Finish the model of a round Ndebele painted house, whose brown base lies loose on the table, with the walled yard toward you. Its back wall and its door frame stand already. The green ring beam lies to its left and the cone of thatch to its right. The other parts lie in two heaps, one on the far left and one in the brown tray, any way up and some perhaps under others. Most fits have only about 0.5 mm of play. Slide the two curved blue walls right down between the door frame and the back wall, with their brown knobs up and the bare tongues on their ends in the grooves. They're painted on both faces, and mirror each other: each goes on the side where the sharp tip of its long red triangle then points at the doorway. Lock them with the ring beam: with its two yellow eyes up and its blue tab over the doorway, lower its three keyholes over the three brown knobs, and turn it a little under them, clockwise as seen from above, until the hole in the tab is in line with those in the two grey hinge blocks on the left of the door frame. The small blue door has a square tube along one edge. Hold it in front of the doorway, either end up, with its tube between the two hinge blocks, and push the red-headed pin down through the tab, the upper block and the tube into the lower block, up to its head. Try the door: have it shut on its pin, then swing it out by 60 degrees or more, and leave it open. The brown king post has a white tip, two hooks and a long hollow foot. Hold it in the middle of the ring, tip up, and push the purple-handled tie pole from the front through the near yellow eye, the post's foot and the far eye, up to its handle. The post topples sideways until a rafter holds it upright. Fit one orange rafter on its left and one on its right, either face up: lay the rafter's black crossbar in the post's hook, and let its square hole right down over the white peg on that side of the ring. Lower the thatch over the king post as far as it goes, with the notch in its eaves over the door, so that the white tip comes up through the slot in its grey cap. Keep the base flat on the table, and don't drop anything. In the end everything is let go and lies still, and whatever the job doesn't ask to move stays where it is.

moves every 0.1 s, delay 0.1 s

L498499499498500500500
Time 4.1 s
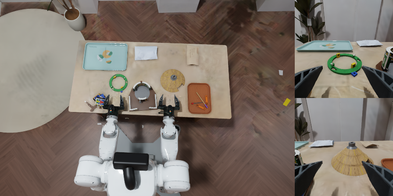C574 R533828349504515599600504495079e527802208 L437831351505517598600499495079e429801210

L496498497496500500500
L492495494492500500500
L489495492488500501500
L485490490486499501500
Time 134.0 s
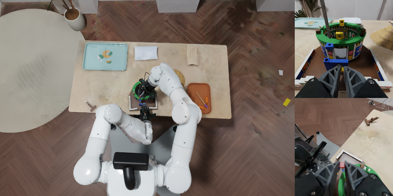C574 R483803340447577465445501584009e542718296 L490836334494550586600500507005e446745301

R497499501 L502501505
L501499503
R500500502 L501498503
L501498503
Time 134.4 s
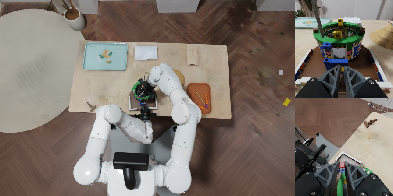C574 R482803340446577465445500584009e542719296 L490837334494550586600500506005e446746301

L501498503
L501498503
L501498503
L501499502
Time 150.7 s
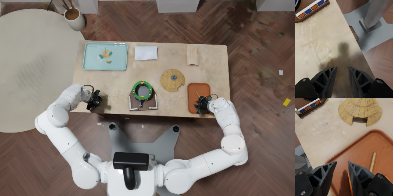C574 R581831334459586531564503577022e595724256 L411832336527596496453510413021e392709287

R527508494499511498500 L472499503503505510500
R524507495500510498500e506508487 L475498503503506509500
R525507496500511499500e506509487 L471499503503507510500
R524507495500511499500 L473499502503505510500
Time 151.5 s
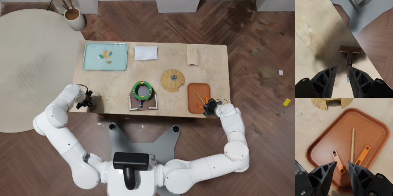C574 R598835331471587540582501557022e598728249 L391832337504600501439503421021e392706286

R510504497500504499500 L489499502502502504500
R508504497500503499500 L490499501501502503500
R505503497 L493499501501502502500
R506503497499503500500 L493499501501501503500
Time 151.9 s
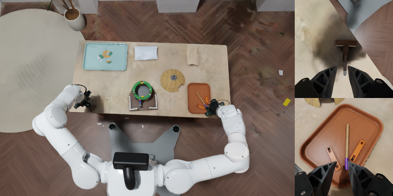C574 R602836330474587541585500553022e598728248 L387832338500600503436502423021e391705285

R507503497499503500500 L492500501501501503500
R508503497499503499500 L492500501501502503500
R505503498 L494499501
R502502499 L497499501
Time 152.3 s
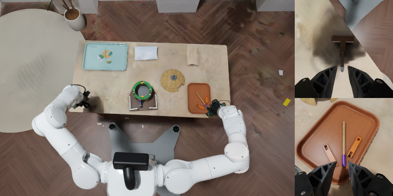C574 R604837330476588542587500550022e598728247 L385832338497600504435501424021e391705285

hold
hold
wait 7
R499502501 L500502501
R499504502 L501504501
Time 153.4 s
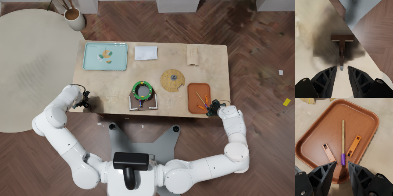C574 R605837330476588542587500549022e598729248 L384832338496600505435501424021e392706286

R498508504501499500500 L501509501499500501500
R498512505 L502513501
R497513504499499500496 L501514501
R498511504 L501512500500501500500
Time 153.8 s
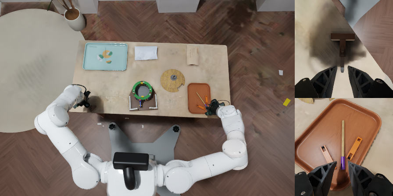C574 R604841332476587542586500550021e597730252 L384836339495600504435500424021e392708288

R498509504 L501509500
R499506501 L501505500
R499505501 L501505500
R499505502 L501506500
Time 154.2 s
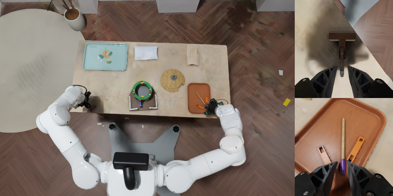C574 R603844333475588541586500551019e596731255 L384838339495600504434500425021e393710289

R498506502 L501508499
R499504501 L501505500
R500503501 L501504500
R500503502 L501504501
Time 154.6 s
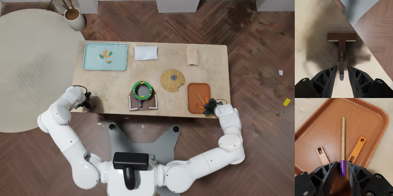C574 R602845334475588542586500551019e595732257 L384841339495600504434500425021e393712289

R499502501500499500481 L501503500499500500480
R500501500500499500481 L502501499500500500480
R500501499500500500491 L502500499500500500492
R500500499500500500492 L502501499500500500494
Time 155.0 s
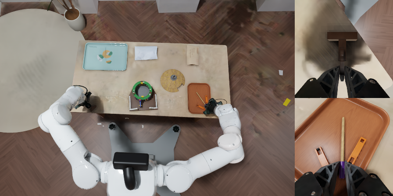C574 R602846334475587542586500551009e594733258 L384841339494600505434500425007e393712290

R500500499500500500492 L501501499499500500494
L501500499499500500494
hold
hold
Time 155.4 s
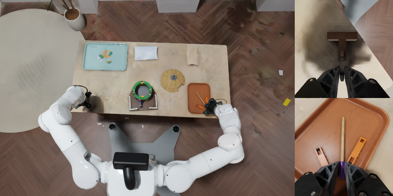C574 R602846334475587542586500551009e594733258 L384841339494600504434499425008e393712290

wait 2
L500497500
L500494500
R500499500 L503487502502501499494
R500497500 L505482502503503499494
R499493500 L510478504505506498494
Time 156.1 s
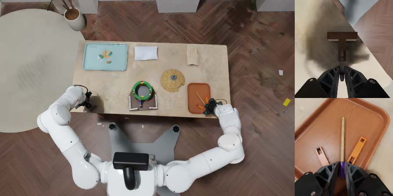C574 R602846334475588542586500551009e595732257 L386838339495600505432500426008e393709288

R498490500 L513476505507508498494
R494488500500501501491 L519476506509510497494
R490486500500501502491 L523478506511512496494
R484485499500501504491 L525480505511513496494
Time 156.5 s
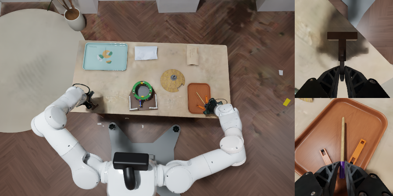C574 R600841333475588541586501550009e596730254 L394828342501598518421511440008e392701283

R481484498500502504491 L525480505511514496494
R476485496499503505491 L525481506511514495494e489491484
R471486496499503506491 L525483506510513495494e489494485
R468487496499503506491 L526485506510513496494
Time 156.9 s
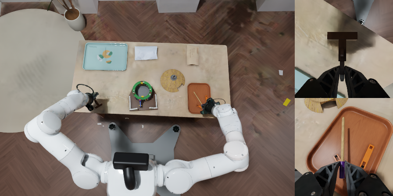C574 R593836332471587541588507547009e598728248 L403821343510595529412522458008e390696278

R467488495499503506491 L527484507511513496494
R467489495499503506491e505507482 L527485506511513495494
R468490495499503506491e504509483 L526486506511514495494
R467489497499503507492 L525487506511514496494
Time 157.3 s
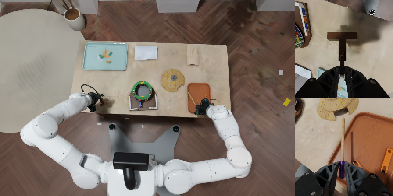C574 R580832329466585540589515542009e600729242 L415815346523589540407532482008e387694275

R467490495499503507492 L524488506511513496494
R468491496499503506492 L525488506510513495494
R467491495499503506492 L526488506510514495494
R468491495499503506492 L526490507511514496494
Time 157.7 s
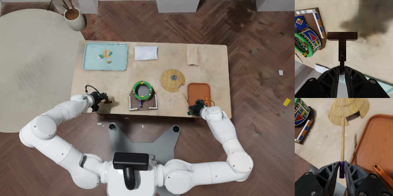C574 R566829327460583540590525537009e601731237 L427810348539579547409539511008e386695274

R468492495499503506492 L525491506511513496494
R468493495499503506492 L525491506510513496494
R468493494498503506492 L525491507510514496494
R468494494498503506492 L525492507511514496494
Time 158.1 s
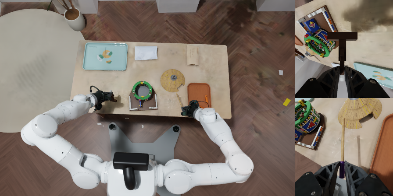C574 R554826325456580541589533532009e601732236 L437806350552570549414540532008e386697276

R468495494499503506492 L525493507511514496494
R468496493499503506492e500504501 L525494506510514496494
R468496492498503506492 L525494507510514496494
R467496493498503506492 L526495507510514496494
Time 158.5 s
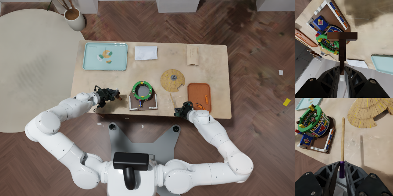C574 R540824322451576542587542525009e601732237 L450803353568558546428538558008e388702281

R467497493498502506492 L526496507511514496494
R467497493498502506492 L526497506511514497494e504518513
R469498493498503505492 L525498506511514497494
R467498492498502505492 L526496507511514496494
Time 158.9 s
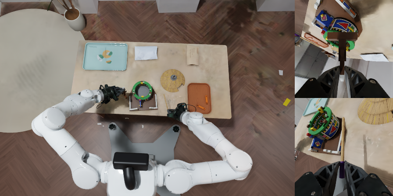C574 R529823320447574542585549520009e600732240 L459801354578549539442532575008e390707285

R466499492498502506492 L526498506510514496494
R466500492498503506492e497505513 L526499506510514496494
R465500491498503506492e496507514 L525501507511514497494
R463500491498503507492 L525502507511514497494
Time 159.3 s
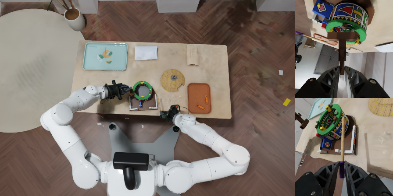C574 R516823318444570544581556515009e599732246 L471800356588539528461522590008e395715292

R464501491498503507492 L525503506511514496494
R465502491498503506492 L525505506510514496494
R468503492498502505492 L522506506509512497494
R478502494498501504492 L514504505507508498494
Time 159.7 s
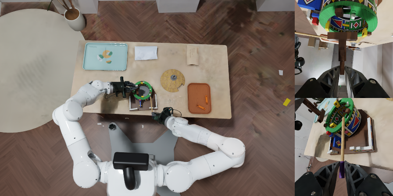C574 R502823315440565546576564509009e596734254 L481801358594530515482510598008e402725297

R483502495499501503491 L509506503505506499494
R483502496499501503491 L508507503504505499494
R483502495499501503491e496509508 L508507503504504499494
R489501497e498508503 L505504502503503499494
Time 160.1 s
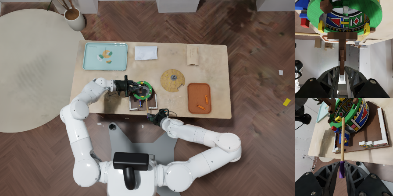C574 R495824314438563546573568506009e594736259 L486804359596528508491503600008e407732300

R490501497499500502491 L503504501
R491500498 L502505502
R492500499500501502491 L502506501501501500494
R492501499 L501505501502502499494
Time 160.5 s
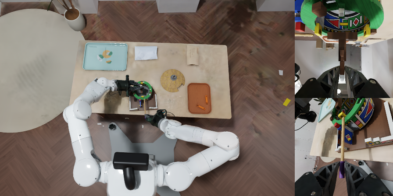C574 R492824313437562546572569505009e593738261 L487806359596527506493502600008e409735300

R494501498 L500503501
R494500498499500501491 L500504501
R493500499 L500504501
R494500499 L500503501
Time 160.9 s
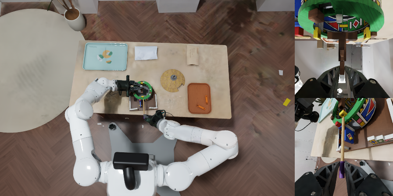C574 R489824312436562546571570504009e592739262 L487808359596526505494500600008e410738301

R497500499
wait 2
L500499500
L500499500500499500494
L501499499
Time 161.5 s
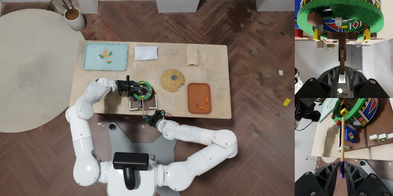C574 R488824312436562546571571504009e592739263 L488808359596526505494500600008e411738301

L500499499501499500494
hold
L498500500
L497500501
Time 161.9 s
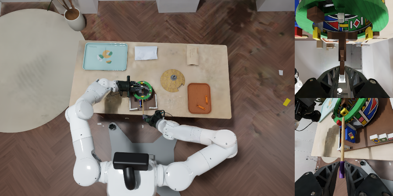C574 R488824312436562546571571504009e591739263 L489808359596526506494500600008e411737301

L497500501
L497500501
hold
hold
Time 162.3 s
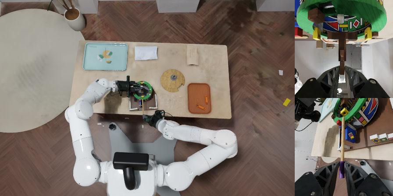C574 R488824312436562546571571504009e591739263 L488808359596526507493500600008e410737301

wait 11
L501501500
L501502499
hold
L501501499
hold
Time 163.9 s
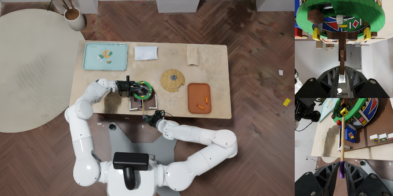C574 R488824312436562546571571504009e591739263 L488808359596526507493499600008e410737301

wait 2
R500500502
R500501503500501500491
R500502505
R500502506501501500491
R501501506
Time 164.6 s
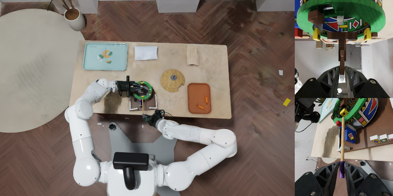C574 R488825314437561547571571503009e591739264 L488808359596526507493499600008e410737301

R501501504
R500501503
R500500501
hold
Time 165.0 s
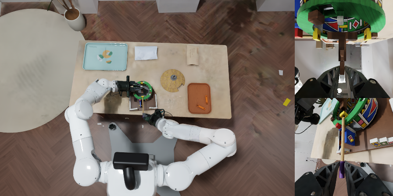C574 R488825315437561547571571503009e591740264 L488808359596526507493499600008e410737301

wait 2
R501500501
R502500501
R501500502
R501500503
R500500503
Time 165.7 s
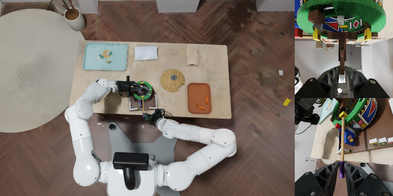C574 R488825315437561547571571503009e591740264 L488808359596526507493499600008e410737301

R499499504
R499499504
R499500504
R499500505
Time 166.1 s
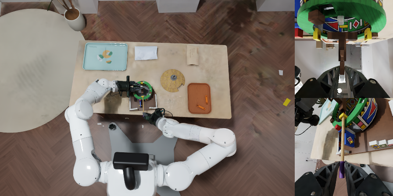C574 R488825316437561547571571503009e590740265 L488808359596526507493499600008e410737301

R499500507
R500500508
R500500509
R500500508
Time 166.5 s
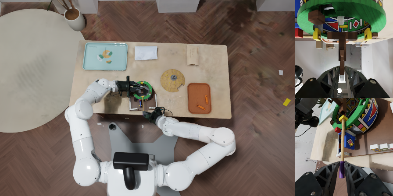C574 R488825318436561547571571503009e590740266 L488808359596526507493499600008e410737301

R500499508
R500499508
R499500509
R499500509
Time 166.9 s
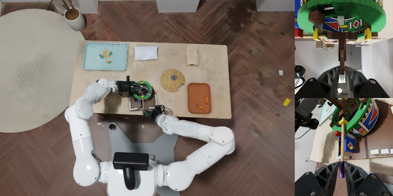C574 R488825321437561547571571503009e589739267 L488808359596526507493499600008e410737301

R500500508
R500500505
R500500503
hold
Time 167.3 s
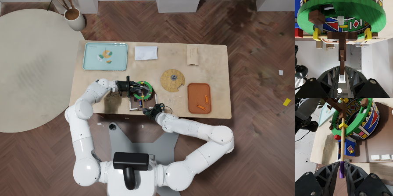C574 R488825323437561547571571504009e588739268 L488808359596526507493499600008e410737301

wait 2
R499500504500500499507
R499500507
R499499511501500500504
R499499513
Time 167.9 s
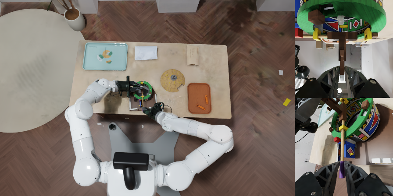C574 R488825326437561548571570504009e587739269 L488808359596526507493499600008e410737301

R499500509500500500514
R499500505500500500506
R500500495500500500508
R500500487
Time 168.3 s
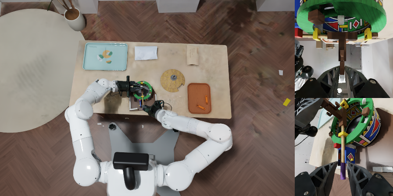C574 R487825329437561548571570504018e587739270 L488808359596526507493499600008e410737301

R501502479
R502502476
R501502483499500500486
R500502492499500500486
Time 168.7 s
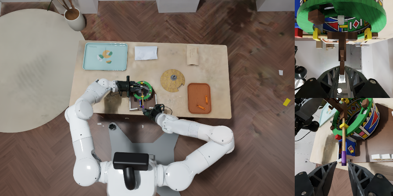C574 R488825321437561548571570504014e588739268 L488808359596526507493499600008e410737301

R500501503499500500486
R500501510499500500494e499504501
R499499517e497505503
R498500519
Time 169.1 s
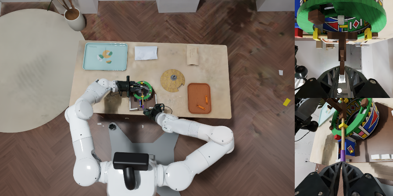C574 R488825324437561548571570503000e588740268 L488808359596526507493499600008e410737301

R498500519
R498500517
R499500512
R499500509
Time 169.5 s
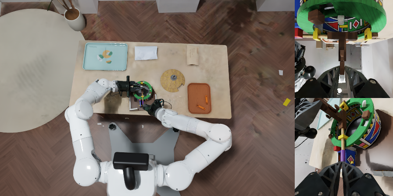C574 R488825331437561548571570503000e586741271 L488808359596526507493499600008e410737301

R499500508
R499499508
R499499507
R499499507
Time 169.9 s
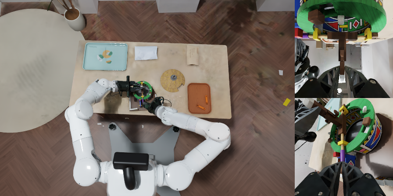C574 R487825335437562548571570503000e585741272 L488808359596526507493499600008e410737301

R499500506
R499500506
R499500505
R499500502
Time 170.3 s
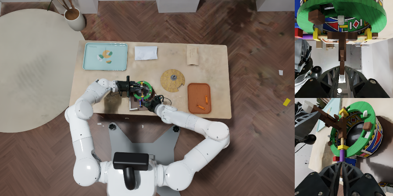C574 R487825337437562547571570503000e584741273 L488808359596526507493499600008e410737301

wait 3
R501498499
R502497496
R506496492501499499500
R510497488
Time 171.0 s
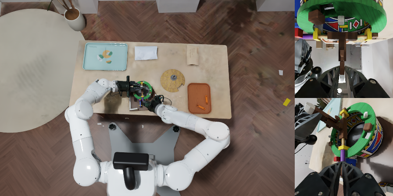C574 R488824336437561548571570504000e586740272 L488808359596526507493499600008e410737301

R518499488499496497514
R524501488499493495506
R532501495500492492500
R536504496499490491500
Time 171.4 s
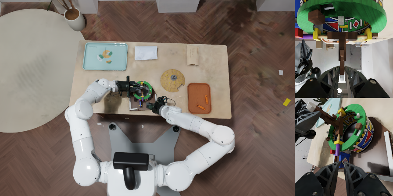C574 R497824331437566541575565510003e589737267 L488808359596526507493499600008e410737301

R525502501500494494505
R526504502500495494506e506500490
R531505498500490492505e507500489
R526503502500494494500
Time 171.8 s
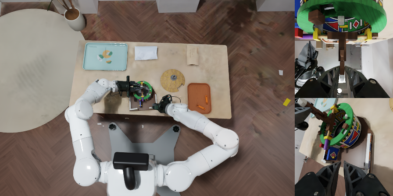C574 R507825331439572534579558519006e592735263 L488808359596526507493499600008e410737301

R526503501500494494500
R532504499500490492500
R527504501500494493500
R526504501500494493507
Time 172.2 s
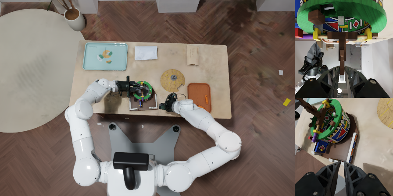C574 R518826331443577528582550529006e593734261 L488808359596526507493499600008e410737301

R532506498499491491507
R527504501499494494500
R526503501500493494500
R533505499499490491500e502501497
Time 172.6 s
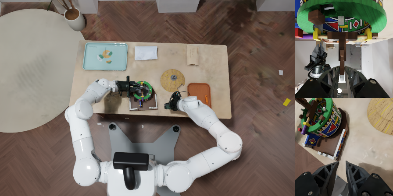C574 R528828331448583521583542538013e593732260 L488808359596526507493499600008e410737301

R526504500499494493500e501502497
R525503501500495494507
R532505498500491492507
R526504500500494494500
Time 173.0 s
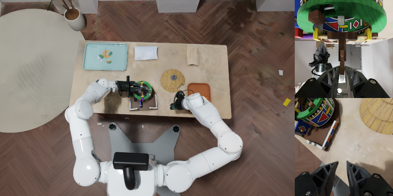C574 R540829331456588515581533548017e593732260 L488808359596526507493500600008e410737301

R526504499499493494500
R532505498499490491500
R526504500499494493500
R524504500499493494506
